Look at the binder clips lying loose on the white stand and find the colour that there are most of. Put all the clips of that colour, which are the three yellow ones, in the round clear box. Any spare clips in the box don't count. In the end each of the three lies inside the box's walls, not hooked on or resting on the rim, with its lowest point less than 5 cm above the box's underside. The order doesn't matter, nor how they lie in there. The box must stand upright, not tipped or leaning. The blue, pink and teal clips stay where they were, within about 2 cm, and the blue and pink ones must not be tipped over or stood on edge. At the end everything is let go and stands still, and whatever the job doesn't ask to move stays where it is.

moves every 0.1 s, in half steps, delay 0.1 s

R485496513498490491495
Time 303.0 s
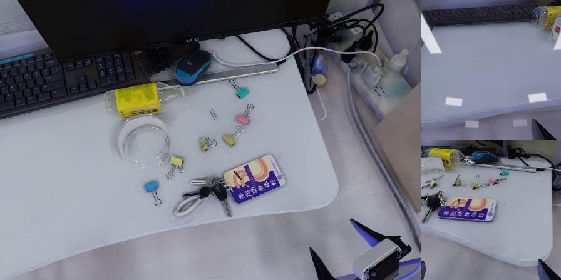C567 R550674281447519583584501554088 L421679257489524596599495513088

R467494528496480483495
R453480539499472477492
R447470544504468474494
R446474543502464472492
R446482543500464471494
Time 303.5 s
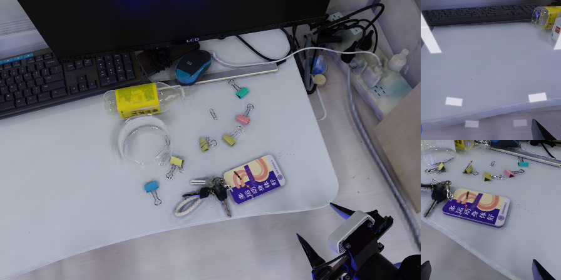C567 R542674288439535571574494567078 L421679257489524596599495513088

R446490541500464473492
R447496538496464472494
R447500538494464470492
R447502536494464470494
R448506534492464470492
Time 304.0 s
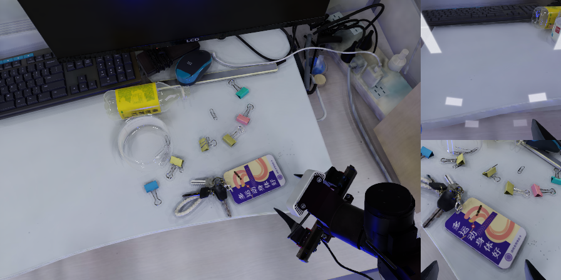C567 R529673301433555550549482585065 L421679257489524596599495513088

R450506534492464472494
R450506532492466472491
R450508530490466471494
R452510531490464469492
R456512531490466469494
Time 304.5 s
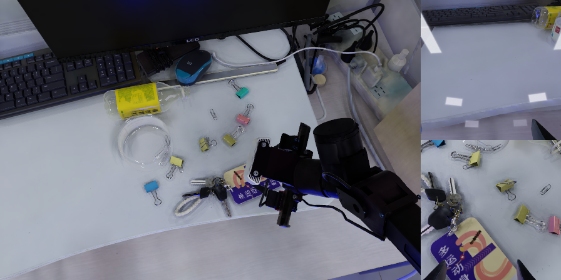C567 R518673311436570531524480595054 L421679257489524596599495513088

R456512531490466469491
R455512529490466469494
R460514524490468471492
R468514516489472473494
R477510511491476477500
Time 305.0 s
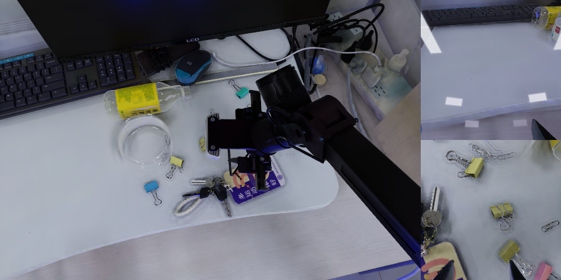C567 R507675321448585512495483598042 L421679257489524596599495513088

R483508504492480482500
R485506503493484486500
R488506499494488489500
R490504498494490490500
R493502496495490493500
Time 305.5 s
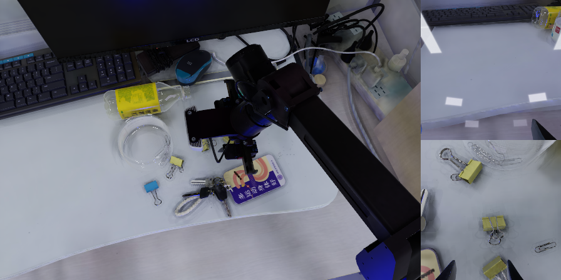C567 R502677326458591503481488597040 L421679257489524596599495513088

R493502496495490493500
R492502498496490491500
R491504496494490490500
R496504491493494492500
R501502486495496497500
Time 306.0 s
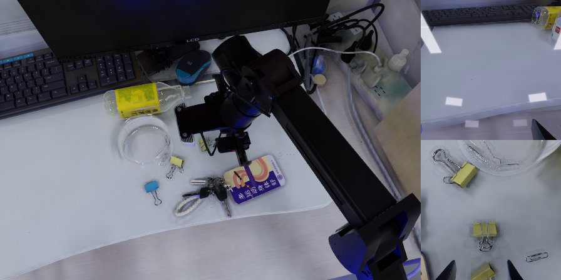C567 R499678328462593500475490596040 L421679257489524596599495513088

R503498488
R502496492
R499490494
R499490494
R499488494
R499490494
R499490494
R499488494
R499490494
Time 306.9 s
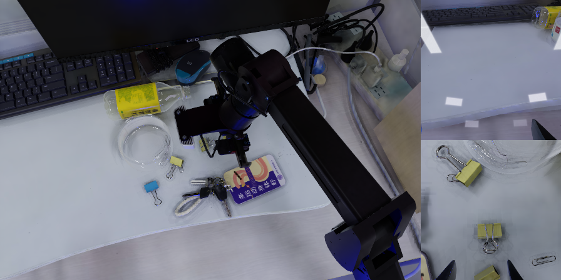C567 R500679327464593498474492596040 L421679257489524596599495513088

R502492492
R500492492
R500492492
R500490492
R502492492
R502492492
R500492492
R500492492
R500492492
R500490492
R499488494
R499488494
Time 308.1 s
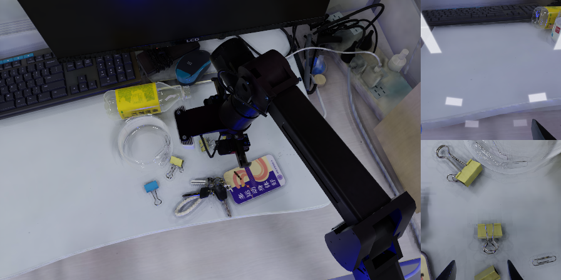C567 R500679327464593498474492596040 L421679257489524596599495513088

R499490494
R500492492
R502492492
R502492492
R496508499495498503500
R493522505492498507500
R487534501488498508500
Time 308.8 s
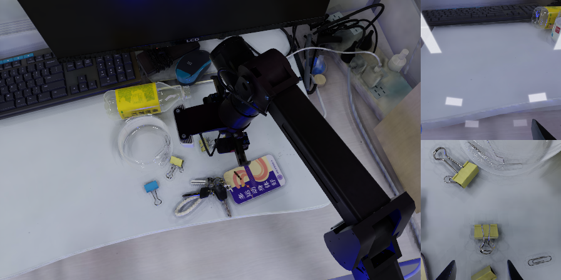C567 R499681328462593497474492596040 L421679257489524596599495513088

R482536498490498508500
R483528494492498507500
R481520492495498505500
R484516490497498505500
R486512489
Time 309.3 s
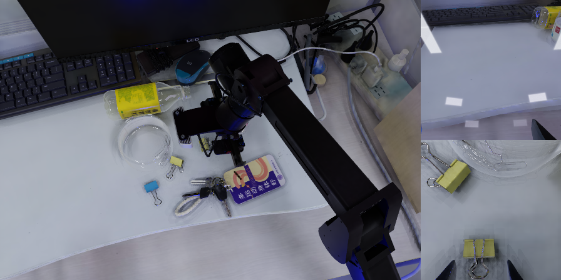C567 R497688329460592494474495596040 L421679257489524596599495513088

R490502492
R492496492498500502500
R496496491496500501461
R496498491496498501461
R498498489496500499475
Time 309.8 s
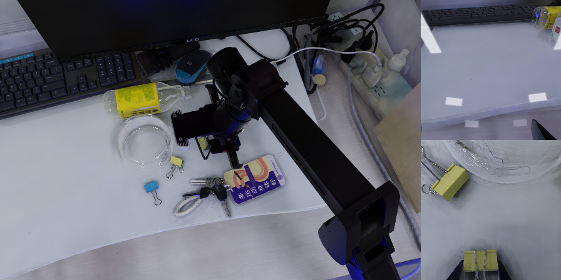C567 R496690329459591494474495596025 L421679257489524596599495513088

R500498490496500499477
R500476492500500502477
R498454491505498505477
R493438492505512507490
R489430494504524511490
R481444494500534510490
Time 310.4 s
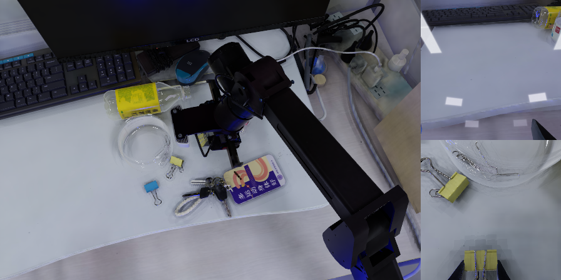C567 R495683329457590498478492597024 L421679257489524596599495513088

R477452495496540509490
R471458494494544509490
R469458493494544511490
R466460495495544511490
R468460495495544511490
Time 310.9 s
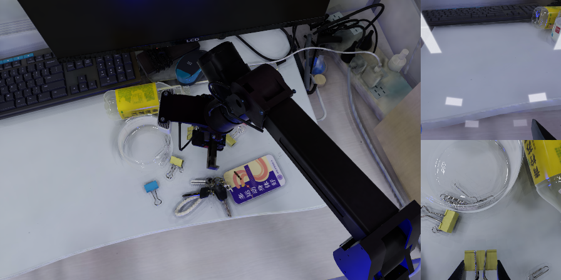C567 R489674329453587512513493599024 L421679257489524596599495513088

R466460495496546509490
R466460495496546509490
R470464496496540509490
R476466499498534510490
R488474499498520508490
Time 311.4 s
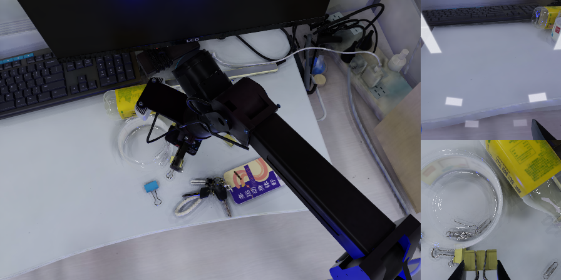C567 R482669328454586524541497591024 L421679257489524596599495513088

R494482499499510504490
R498486500
R498490498
R499496494
R499496494
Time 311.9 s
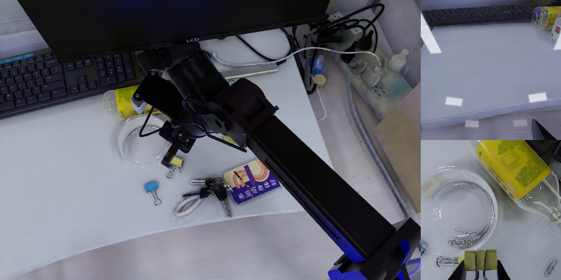C567 R481667328454585527547498588024 L421679257489524596599495513088

R499496494
R499496494
R499496496
R499496496
R499496496
R499498496
R499496494
R499498496
hold
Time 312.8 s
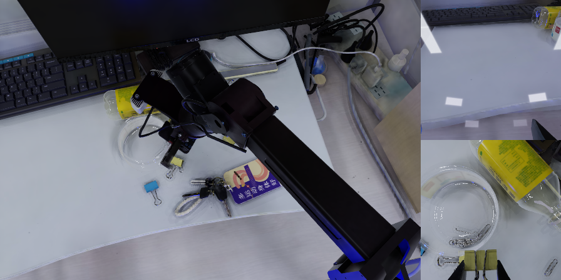C567 R481667328454585527547498588024 L421679257489524596599495513088

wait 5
R479500504501508504490
R456502507503516507490
R434516510504524509490
R428530513502530511490
R452522514502524509490
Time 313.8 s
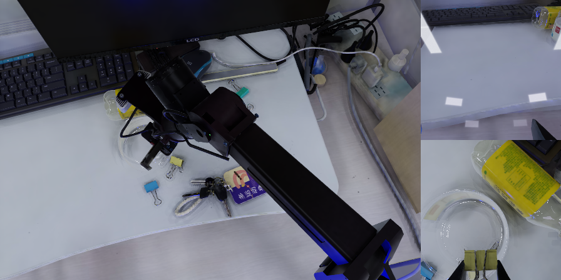C567 R470669329454582533558499582024 L421679257489524596599495513088

R464522515503520507490
R462524516505518507490
R464534517503512505490
R467536509502506502490
R479526510
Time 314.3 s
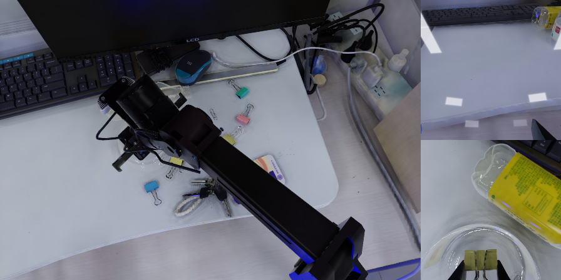C567 R463676330456581538566500575024 L421679257489524596599495513088

R487518512
R492508510502500502514
R494502507502500502510
R499500504502500500508
R501500506
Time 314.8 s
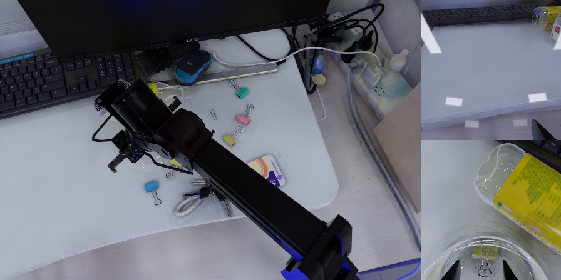C567 R461679331455581539566501575033 L421679257489524596599495513088

R501498506
R501498504
R513484497 L517492514496506501495
R525468489 L533486528491510504495
R538448486 L542464542494512507492
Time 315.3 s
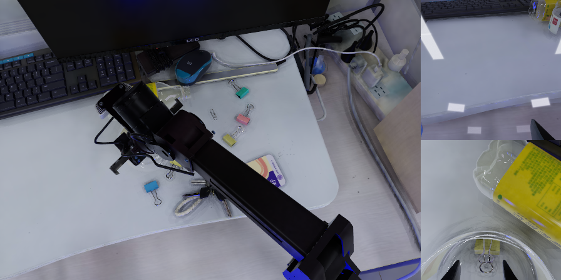C567 R463679329457582537566501575033 L425681258494532595600496507084

R548444486505502505500 L544452553498512508495
R550454486 L544456551499512506500
R554460487 L546462553499512506494
R558466488504502501500 L550468554497514505494
R562466487502504500500 L553468557494516507500
